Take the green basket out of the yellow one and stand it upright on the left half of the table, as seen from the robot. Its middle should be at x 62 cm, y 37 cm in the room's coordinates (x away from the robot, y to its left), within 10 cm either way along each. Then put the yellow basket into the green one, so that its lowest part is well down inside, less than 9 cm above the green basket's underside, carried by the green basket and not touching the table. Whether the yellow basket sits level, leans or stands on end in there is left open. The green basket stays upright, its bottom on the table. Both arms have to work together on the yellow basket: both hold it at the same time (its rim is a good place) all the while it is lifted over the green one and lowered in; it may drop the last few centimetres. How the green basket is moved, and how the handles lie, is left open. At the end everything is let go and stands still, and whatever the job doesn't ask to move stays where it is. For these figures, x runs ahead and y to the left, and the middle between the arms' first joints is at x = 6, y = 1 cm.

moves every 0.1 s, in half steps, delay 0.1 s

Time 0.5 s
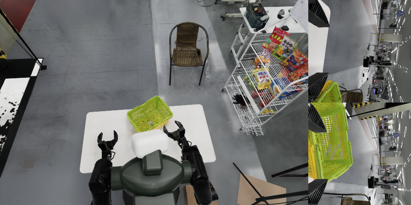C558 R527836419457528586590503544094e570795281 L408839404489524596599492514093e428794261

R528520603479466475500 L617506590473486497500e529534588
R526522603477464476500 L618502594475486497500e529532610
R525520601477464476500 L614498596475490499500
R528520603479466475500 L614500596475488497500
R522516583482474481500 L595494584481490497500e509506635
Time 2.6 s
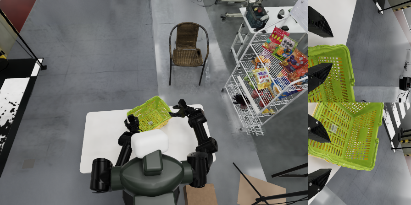C558 R535853453439564547560499580053e576781341 L447853432473558577594499534053e437801302

R502536500498502500487 L491530504501502504487
R502520502500500500460 L493514505500500502460
R502508502500500500463 L502506502500502500463
R518504501500502498473 L515496503502500500473e475496517
R534506498500500498475 L527496503502500502478e474494523
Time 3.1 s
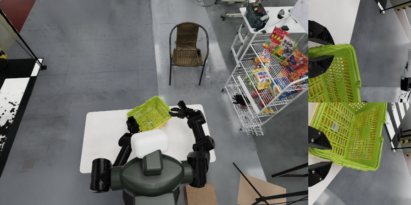C558 R534858453439564547561500580026e573780345 L446859432472558576594499535023e432800305

R540494498498500498475 L534484506500504502478
R540482498498502498475 L534472506500504500478
R527464501 L520456506
R515456501502502500480 L511448506e468494516
R507450503502500500480 L503444506e459492518
